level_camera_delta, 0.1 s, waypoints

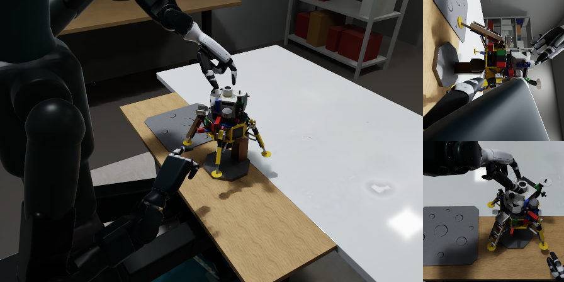R -58 578 744, 41 4 91, 3 -100 3, 27, tips -30 57 214, -22 101 207, -28 67 143, -46 80 131, -69 90 130. L 38 453 901, 34 73 -59, 85 3 52, 48, tips 4 57 219, 0 124 214, 16 74 153, 34 84 140, 58 94 142. Camera 747, 0 58 81, 100 1 0

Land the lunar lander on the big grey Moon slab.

R500501500499500500507t500500500i500499500m500500500 L502503498502500501496t500500500i500500500
